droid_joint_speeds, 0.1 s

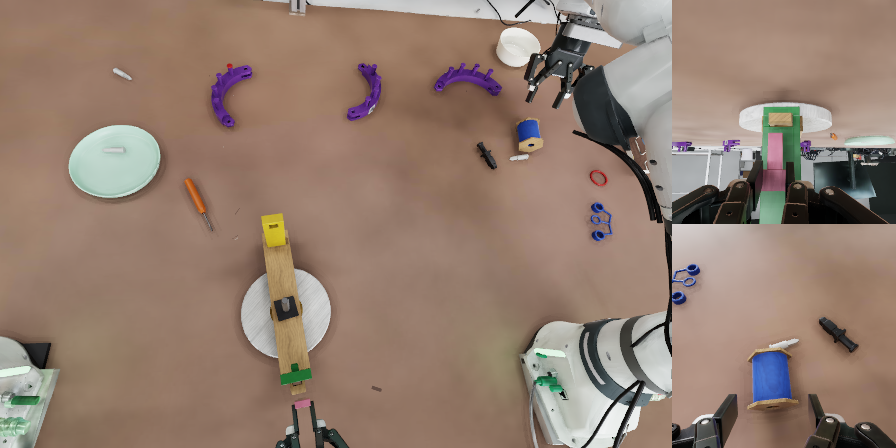R joints 27 67 -60 -67 46 71 163, 578 -587 96, -58 13 -81, 21 98 0, 64. L joints 27 -55 -139 -96 20 100 48, -64 -5 98, 91 13 -39, -15 99 0, 23. Camera -3 7 706, 38 -11 -92, -4 -99 10

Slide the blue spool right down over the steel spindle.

[0.00, 0.00, 0.00, 0.00, 0.00, 0.00, 0.00, 0.28, 0.00, 0.00, 0.00, 0.03, -0.01, -0.02, 0.02, 0.99]
